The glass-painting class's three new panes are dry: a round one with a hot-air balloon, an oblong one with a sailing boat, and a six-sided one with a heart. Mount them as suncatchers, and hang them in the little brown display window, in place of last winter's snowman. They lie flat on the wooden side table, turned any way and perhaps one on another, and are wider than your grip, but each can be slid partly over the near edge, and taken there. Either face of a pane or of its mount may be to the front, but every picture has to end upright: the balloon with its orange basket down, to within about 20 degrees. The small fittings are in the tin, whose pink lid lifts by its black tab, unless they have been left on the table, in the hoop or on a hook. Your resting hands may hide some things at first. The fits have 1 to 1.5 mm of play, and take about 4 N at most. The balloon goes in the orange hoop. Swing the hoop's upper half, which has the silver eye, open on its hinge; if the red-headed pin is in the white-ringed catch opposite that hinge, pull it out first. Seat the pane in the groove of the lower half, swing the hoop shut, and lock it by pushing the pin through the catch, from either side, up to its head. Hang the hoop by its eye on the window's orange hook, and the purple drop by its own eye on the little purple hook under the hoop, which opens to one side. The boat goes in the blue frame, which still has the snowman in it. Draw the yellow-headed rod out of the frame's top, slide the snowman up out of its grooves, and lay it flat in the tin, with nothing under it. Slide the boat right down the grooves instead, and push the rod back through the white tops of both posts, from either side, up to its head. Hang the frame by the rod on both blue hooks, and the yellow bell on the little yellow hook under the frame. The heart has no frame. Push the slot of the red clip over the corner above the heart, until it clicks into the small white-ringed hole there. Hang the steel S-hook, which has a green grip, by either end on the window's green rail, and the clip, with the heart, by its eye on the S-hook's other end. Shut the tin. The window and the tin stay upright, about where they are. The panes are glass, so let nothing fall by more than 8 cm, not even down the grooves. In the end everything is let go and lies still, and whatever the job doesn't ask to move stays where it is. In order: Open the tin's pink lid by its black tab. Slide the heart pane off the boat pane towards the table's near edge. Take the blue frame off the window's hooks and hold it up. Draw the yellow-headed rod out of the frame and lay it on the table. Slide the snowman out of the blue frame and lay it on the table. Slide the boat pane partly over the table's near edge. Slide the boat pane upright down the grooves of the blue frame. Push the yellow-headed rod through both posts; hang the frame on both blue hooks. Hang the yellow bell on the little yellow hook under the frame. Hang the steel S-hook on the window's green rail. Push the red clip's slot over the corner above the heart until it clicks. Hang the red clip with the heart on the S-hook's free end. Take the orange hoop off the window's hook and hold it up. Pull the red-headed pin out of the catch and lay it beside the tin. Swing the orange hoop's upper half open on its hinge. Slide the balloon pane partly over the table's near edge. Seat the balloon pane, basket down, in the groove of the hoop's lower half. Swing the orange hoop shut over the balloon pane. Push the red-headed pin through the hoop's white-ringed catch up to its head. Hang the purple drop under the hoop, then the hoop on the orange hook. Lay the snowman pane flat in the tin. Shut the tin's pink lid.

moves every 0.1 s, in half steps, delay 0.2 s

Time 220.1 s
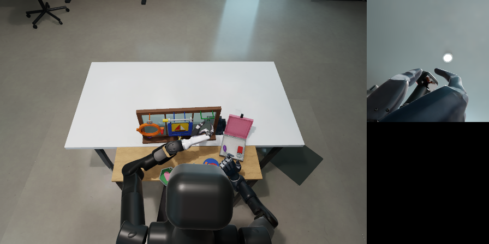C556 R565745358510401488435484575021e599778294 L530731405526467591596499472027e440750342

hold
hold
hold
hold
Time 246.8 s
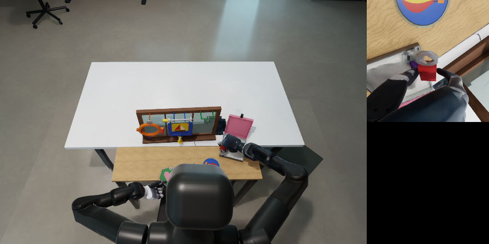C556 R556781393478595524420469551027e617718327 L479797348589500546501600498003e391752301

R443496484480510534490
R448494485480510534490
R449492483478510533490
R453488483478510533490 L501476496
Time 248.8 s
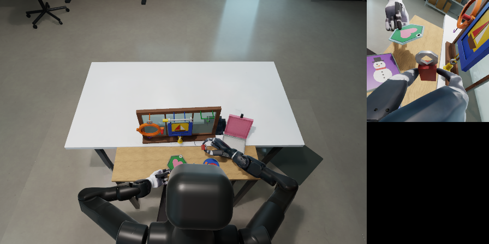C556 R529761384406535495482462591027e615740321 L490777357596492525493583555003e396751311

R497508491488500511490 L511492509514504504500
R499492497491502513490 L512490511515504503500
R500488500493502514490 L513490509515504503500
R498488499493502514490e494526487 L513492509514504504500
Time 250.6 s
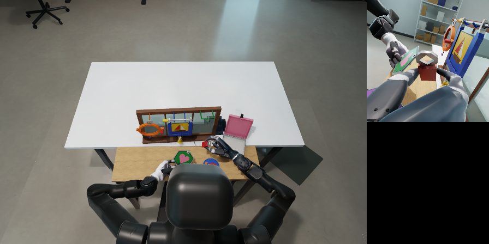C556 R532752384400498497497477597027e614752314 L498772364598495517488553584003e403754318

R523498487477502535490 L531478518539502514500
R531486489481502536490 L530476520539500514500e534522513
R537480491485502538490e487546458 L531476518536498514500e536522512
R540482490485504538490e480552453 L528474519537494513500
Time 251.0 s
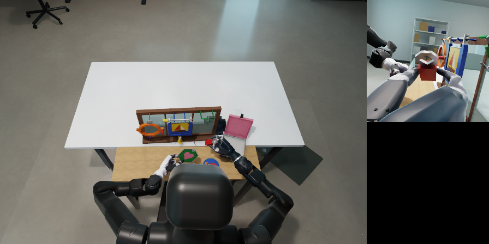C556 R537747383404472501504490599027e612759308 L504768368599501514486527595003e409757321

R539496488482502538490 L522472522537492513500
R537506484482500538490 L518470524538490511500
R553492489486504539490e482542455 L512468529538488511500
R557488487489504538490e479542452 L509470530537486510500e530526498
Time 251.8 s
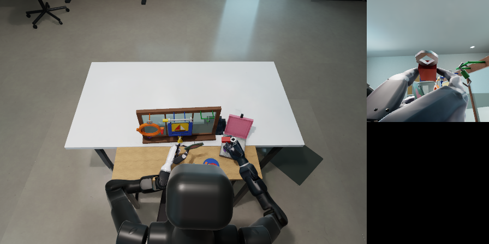C556 R558738381433428514509511599027e608771295 L509756378595505530472471592003e420763325

R498504496e481518490 L509476516534484513500e533528490
R495506497 L513474513536484514500e535532487
R492508497 L509482511532482514500
R497502498 L513490509531482515500
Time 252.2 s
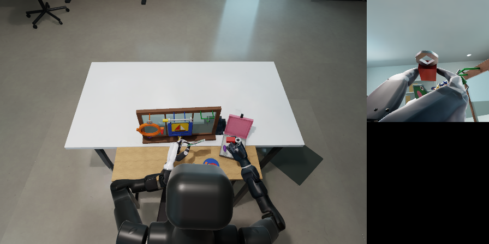C556 R559738380435426515509511599027e606774292 L511750382591504542467445577003e426766326

L516486506532482517500e533518498
L521486502533482519500e535522494
L523490501528482519500
Re489508495 L523500501527482520500
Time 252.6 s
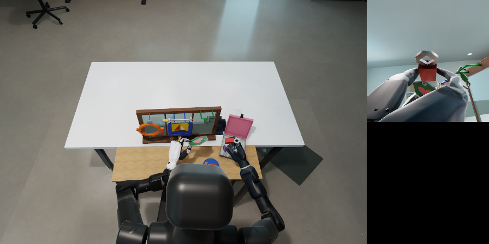C556 R559739380435426515509512599027e605774292 L513747383585503553467425557003e432769325

Re488510497 L526498498529484522500
R497504501 L527496496526488519500e543542468
R496504499 L520500499516488513500e539542463
L511512502507488507500
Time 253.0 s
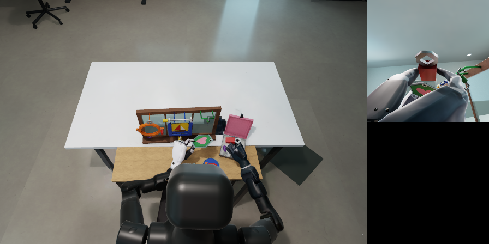C556 R559739379435426514508512599027e604775291 L518745383578504562476410536003e437771325

L510510499507492507500
L513506499509492511500
L513504499509492511500e524522478
L510506499507492507500
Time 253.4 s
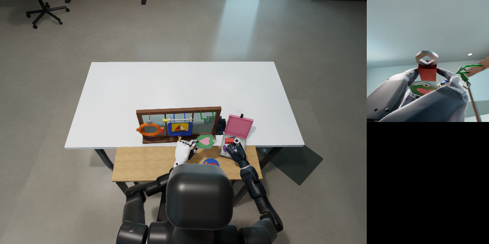C556 R559739379435426514509512599027e604775291 L521747383575505566481406528003e442776321

L504506501503494502500
hold
hold
hold
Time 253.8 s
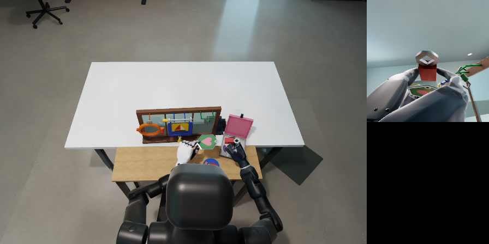C556 R559739380435426514509512599027e604776291 L523747383573505569483405525003e445778319

hold
R490502501497498501490
R483504501496496499490
R480504501
R487500501
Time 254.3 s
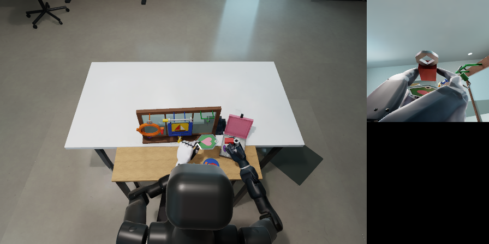C556 R558739380434426515508513599027e604776291 L522747383572505569483405525003e445778319

R489500502497498501490
R487502501
R483502501497496501490
R483500501
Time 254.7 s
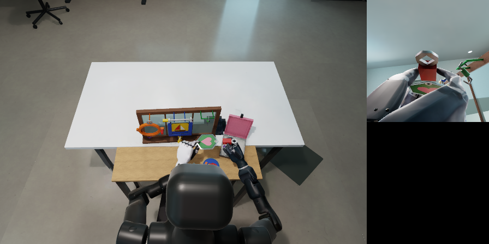C556 R555741380434427516507515599027e603776292 L522747383572505569483405525003e445778319

R484498502
R492496502
R496494502
R497494501
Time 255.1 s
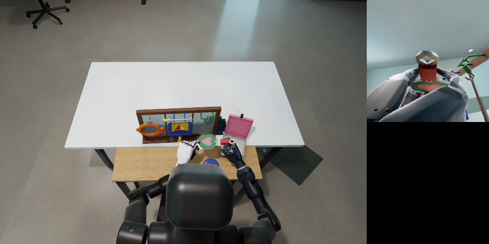C556 R553741380434426516505516599027e602777292 L522747383572505569483405525003e445778319

R497494501
R497496501
hold
hold
hold
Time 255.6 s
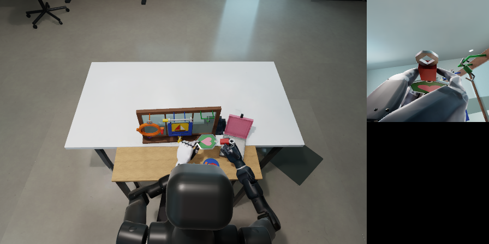C556 R553741380434426515505516599027e602777292 L522747383572505569483405525003e445778319

hold
R494500501497500501490
R489500502
R490500501
R487500501
R486502503
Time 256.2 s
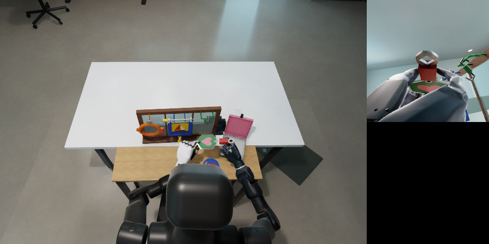C556 R552741380434426516505517598027e601777293 L522747383572505569483405525003e445778319

R487500501
R487500501
R487502501
R488502499
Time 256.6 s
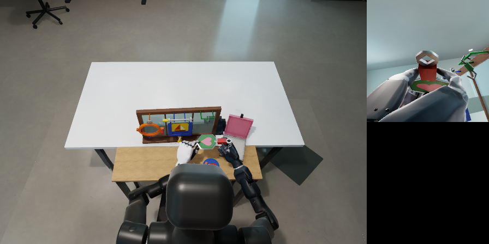C556 R549741380434427516505517598027e600777293 L522747384572505569483405525003e445778319

R486502500
R484502499
R487502501
R488502499
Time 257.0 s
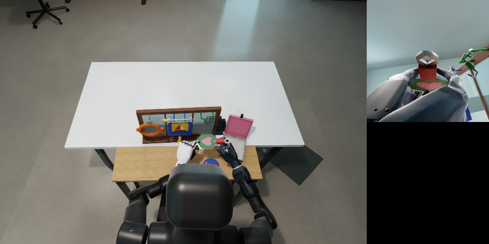C556 R547742380434427516505517598027e598778294 L522747384572505570483405525003e445778319

R487502501
R489502502
R486504500
R483504501
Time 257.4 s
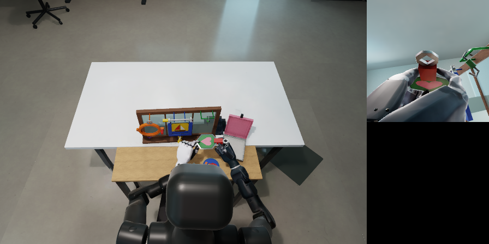C556 R545742381434426517506517598027e597779294 L522747384571505570482405525003e445778319

R481504499
R484504499
R488506497 L504500498
R488506497 L505500496
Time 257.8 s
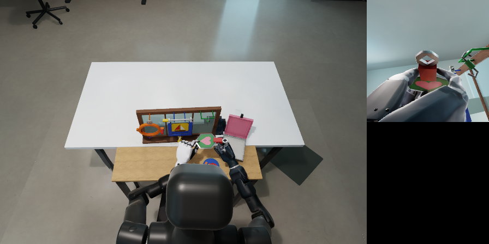C556 R545742381435426517507517598027e596779294 L521747384571505570482405524003e445778319

R488506497 L505500496
R488504497 L505500496
R491502496 L505500496
R491502496 L505500496
R491502496 L505500496
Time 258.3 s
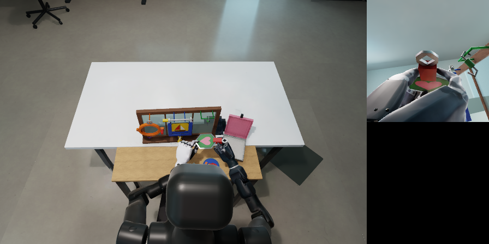C556 R544742381435426518507517598027e596779294 L521748384570505571482405525003e445778319

R498500496 L505500496
R505498496 L505500496
R511498495 L505500496
R513496494 L504500498
R512496496
R516496498
R521496497
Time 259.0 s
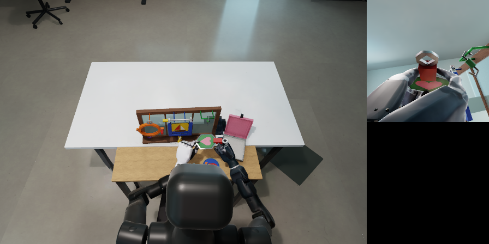C556 R545742381434427517505517598027e597779294 L522748384571505570482405525003e445778319

R520496499
R517496499
R514494500
R514494500
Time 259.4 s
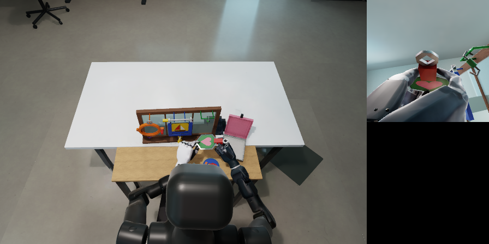C556 R546742381434427516504518598027e598778294 L522748383572505570482405525003e445778319

R514496500
R514496500
R512496501
R509496501
R506496502
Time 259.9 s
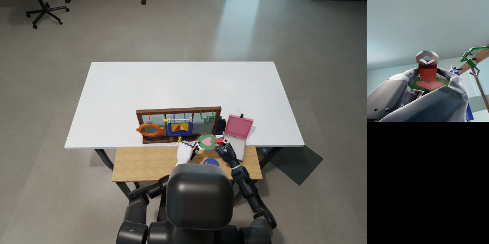C556 R546742380434427516504518598027e598778294 L522747383572505569482405525003e445778319

R506498502
R504498501
R504498501
R503498502
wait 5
R494502501
R490502501
R487504501
R487504501498498499516
R490506501498498499516
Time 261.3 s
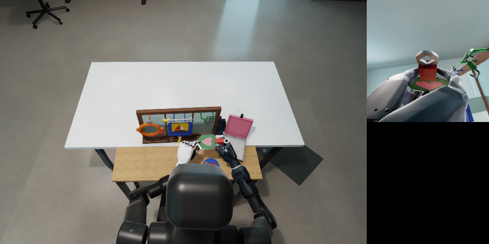C556 R546741380434427515505517599027e598778294 L523747383572504569482405525003e445778319

R490504501498498499513
R487506498
R484510499 L502498497
R484510499 L502498497
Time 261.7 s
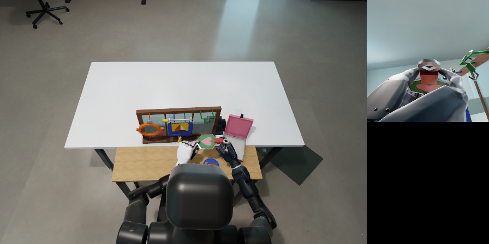C556 R547741381435426516506516599032e598778294 L522748384572505569483405525003e445778319

R487506498
R491504499
R494502498
R498502499500504514500
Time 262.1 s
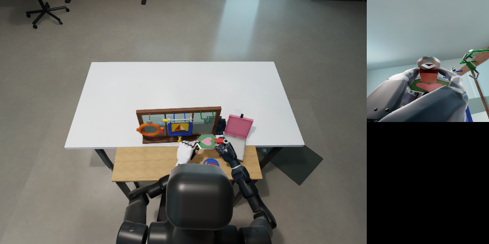C556 R546741380434426516505517598032e597779294 L522747383572505569483405525003e445778319

R500502500502508530500
R498504499500508540500
R494510498498508542500
R495508497498510542500e399540479
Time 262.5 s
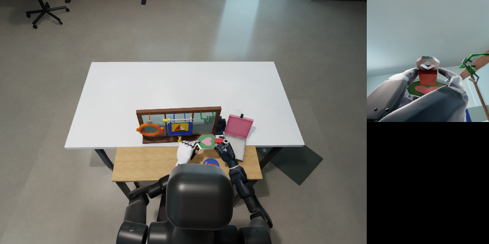C556 R546740381446418517506516598032e590782293 L522747383572505569483405525003e445778319

R495508497498510542500e389536479
R489510495499508545500
R484512494500506543500
R494506498500508543500
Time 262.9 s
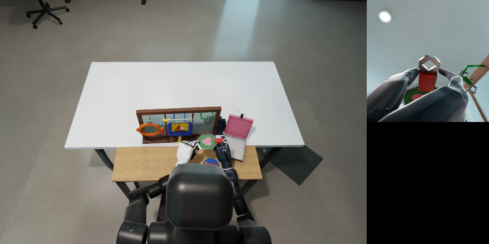C556 R547741381470406519509518598032e574787291 L522747383572505569483405525003e445778319

R497504498500508543500e386506487
R494504498500508543500e381500488
R483506496499506545500
R479506496498502528500
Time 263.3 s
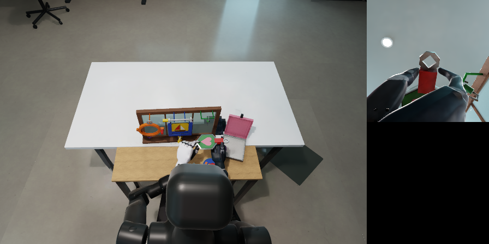C556 R549740381498402519512519597032e558789290 L522747383572505569483405525003e445778319

R492502497499502512500
hold
R504502498
R504502498
